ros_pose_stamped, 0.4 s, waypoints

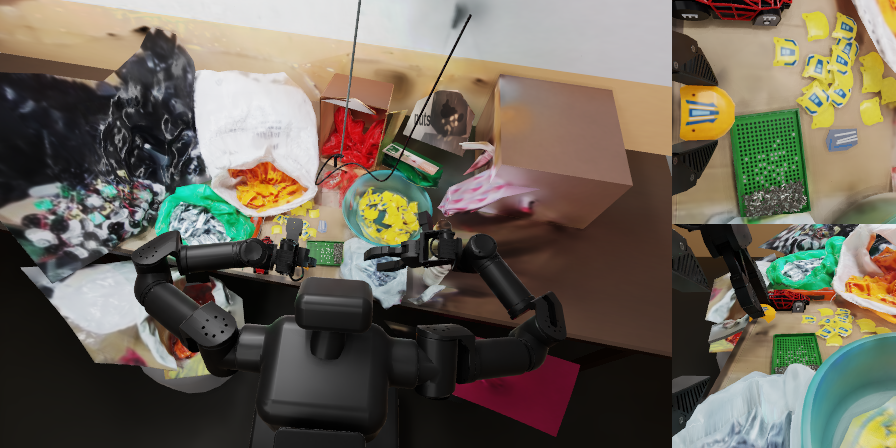R 352 -109 170, 1 81 -58, -1 -58 -81, 79. L 375 121 77, 30 -3 -95, -8 -100 0, 52. Camera -183 -14 1336, 50 2 -87, 8 -100 2
right_pose: {position: {x: 0.3520, y: -0.1094, z: 0.1701}, orientation: {x: -0.890, y: 0.006, z: 0.000, w: 0.456}}
right_gripper: {position: 0.0789}
left_pose: {position: {x: 0.3746, y: 0.1213, z: 0.0774}, orientation: {x: 0.987, y: -0.042, z: 0.153, w: 0.009}}
left_gripper: {position: 0.0517}

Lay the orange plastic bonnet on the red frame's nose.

right_pose: {position: {x: 0.3520, y: -0.1093, z: 0.1702}, orientation: {x: -0.890, y: 0.006, z: 0.000, w: 0.456}}
right_gripper: {position: 0.0797}
left_pose: {position: {x: 0.4425, y: 0.2270, z: 0.0800}, orientation: {x: 0.996, y: -0.014, z: 0.092, w: 0.001}}
left_gripper: {position: 0.0406}
